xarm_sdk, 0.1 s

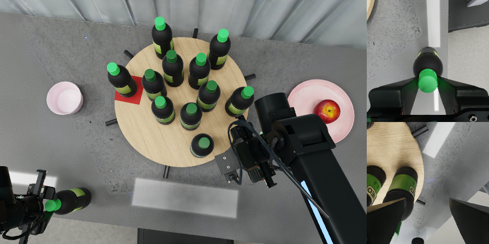R 341 -139 233, -11 25 -96, -93 -36 1, 58. L 217 339 213, -3 -3 -100, -99 17 2, 29. Camera 314 1 853, 18 1 -98, 0 -100 -1
right.set_servo_cartesian([340.9, -139.1, 233.0, 179.5, 15.9, -69.0])
right.set_gripper_position(572)
left.set_servo_cartesian([217.3, 338.7, 213.4, 178.6, -1.7, -99.6])
left.set_gripper_position(284)

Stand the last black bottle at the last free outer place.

right.set_servo_cartesian([341.1, -138.9, 233.2, 179.6, 15.9, -69.0])
right.set_gripper_position(577)
left.set_servo_cartesian([277.6, 291.8, 230.9, 179.5, -0.6, -86.0])
left.set_gripper_position(0)
